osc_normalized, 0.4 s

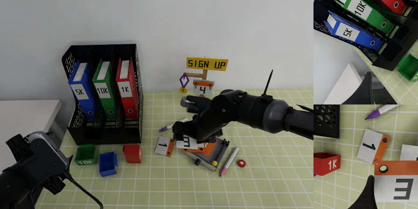R 314 -48 107, 20 32 -93, 8 -95 -31, 72. L 232 285 210, 84 -2 -54, -47 -52 -71, 69. Camera 23 24 591, 67 4 -74, 0 -100 -5

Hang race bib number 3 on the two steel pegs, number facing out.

[0.109, 0.014, 0.137, 0.232, -0.606, -0.125, -0.32, 0.000, 0.000, 0.000, 0.000, 0.000, 0.000, -0.38]
